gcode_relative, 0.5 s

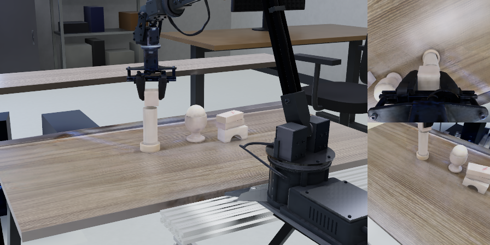R 361 81 120, 0 0 -100, 44 90 0, 28. Camera -542 491 345, 85 -45 -28, -47 -88 0

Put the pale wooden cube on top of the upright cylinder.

G91 G1 X-0.2 Y0.3 Z0.4 A-0.1 B-0.3 C-0.3 S17.6
